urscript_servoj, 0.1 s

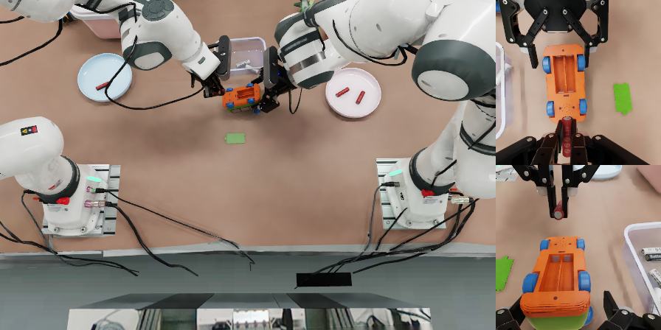R joints 75 22 -19 -135 122 149 -144, 285 -32 51, 1 70 -71, 100 -3 -1, 89. L joints 20 29 -69 -141 36 160 15, 276 71 108, -4 -31 -95, -100 5 3, 13. Camera -242 -14 1030, 28 0 -96, -2 -100 -1
servoj([1.3165, 0.3813, -0.3314, -2.3515, 2.1216, 2.5946, -2.5177]) # right
rq_move(1) # right
servoj([0.3552, 0.5045, -1.1961, -2.4629, 0.6353, 2.7855, 0.2606]) # left
rq_move(217) # left

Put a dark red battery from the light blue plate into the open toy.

servoj([1.3041, 0.2101, -0.3637, -2.4799, 2.0099, 2.6163, -2.4729]) # right
rq_move(0) # right
servoj([0.2811, 0.4731, -1.1671, -2.4245, 0.6292, 2.7859, 0.1981]) # left
rq_move(255) # left
